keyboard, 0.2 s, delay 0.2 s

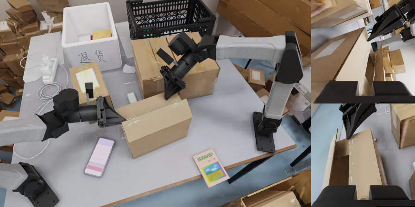R 46 578 444, -67 59 -46, -30 36 88, 0. L -118 581 334, 94 23 26, 29 -92 -26, 0. Camera 766, 0 81 58, 100 0 0

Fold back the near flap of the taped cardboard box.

L> d9 r3 s12
